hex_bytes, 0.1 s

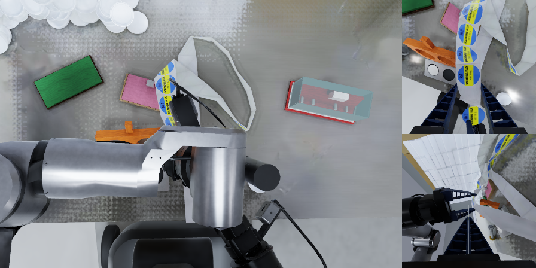R 33 695 -72, -54 2 84, -12 99 -9, 0. L 6 712 -1, -15 98 11, 93 10 35, 51. Camera 839, 4 100 6, 100 -4 0

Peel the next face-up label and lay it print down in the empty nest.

8847EE79F8028017F7FFF8008008008008008009CD
